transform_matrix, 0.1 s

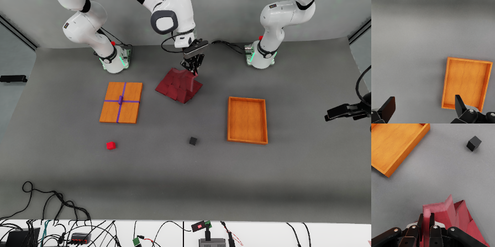R 246 55 228, 35 20 -92, 48 -88 0, 12. L 599 545 413, -6 2 -100, 1 -100 -2, 89. Camera 800 30 941, -34 -4 -94, 0 100 -4
right matrix: 0.804 0.479 0.353 0.246 0.437 -0.878 0.195 0.055 0.403 -0.003 -0.915 0.228; gripper: 0.012
left matrix: 0.998 0.014 -0.055 0.599 0.015 -1.000 0.024 0.545 -0.055 -0.024 -0.998 0.413; gripper: 0.089

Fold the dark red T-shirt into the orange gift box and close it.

right matrix: 0.785 0.481 0.390 0.264 0.432 -0.877 0.211 0.011 0.444 0.003 -0.896 0.305; gripper: 0.000
